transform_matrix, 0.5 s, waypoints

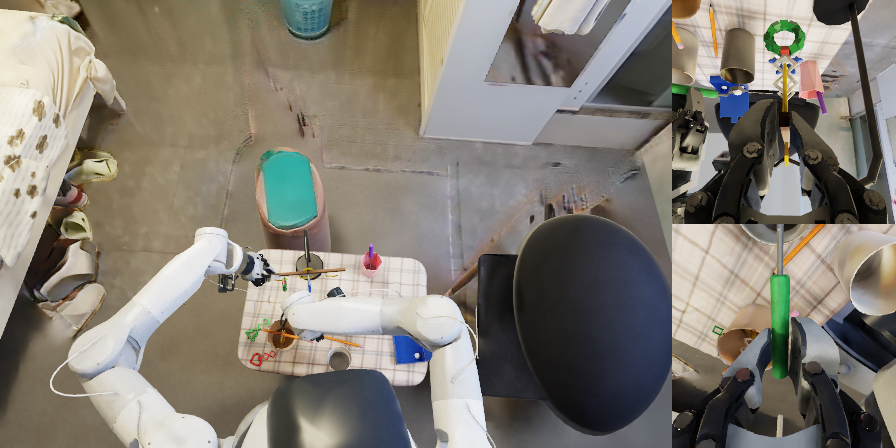R 328 64 171, 9 -9 -99, -80 -60 -2, 13. L 455 198 246, 8 -50 -87, 99 15 0, 8. Camera 77 6 1433, 42 2 -91, 7 -100 2
right matrix: 0.595 -0.799 0.089 0.328 -0.794 -0.601 -0.088 0.064 0.124 -0.018 -0.992 0.171; gripper: 0.013
left matrix: -0.133 0.988 0.077 0.455 0.855 0.154 -0.495 0.198 -0.501 0.000 -0.865 0.246; gripper: 0.008

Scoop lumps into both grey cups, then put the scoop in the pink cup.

right matrix: 0.599 -0.795 0.090 0.329 -0.791 -0.606 -0.087 0.068 0.124 -0.019 -0.992 0.169; gripper: 0.000
left gripper: 0.000
